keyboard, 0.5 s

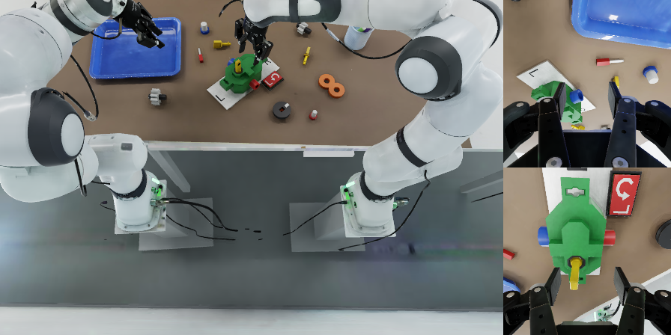R 1 859 665, -18 97 -18, 69 -1 -72, 65. L -283 813 696, 44 89 10, -22 -1 98, 48. Camera 1001, 1 95 31, 100 -1 0

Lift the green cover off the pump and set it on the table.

R> a7 f11 s3 L> a1 r1 s1 j1 x1
